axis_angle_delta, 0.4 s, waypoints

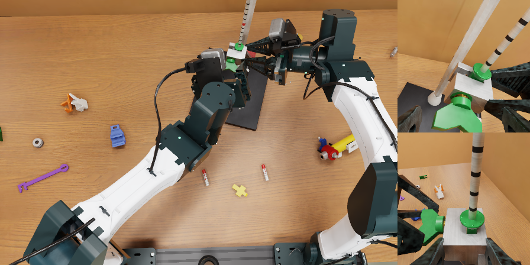R 430 -80 282, 27 93 -24, 96 -28 2, 35. L 399 -36 281, 90 -33 -28, -19 -89 42, 67. Camera 34 43 928, 32 -1 -95, -3 -100 0

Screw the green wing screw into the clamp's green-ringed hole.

right position: -0.4 0.3 0.0; rotation: 0.45 0.35 0.82 1.6; gripper: 0.0
left position: -0.5 0.5 -1.2; rotation: -0.97 0.12 0.21 19.6; gripper: 6.8
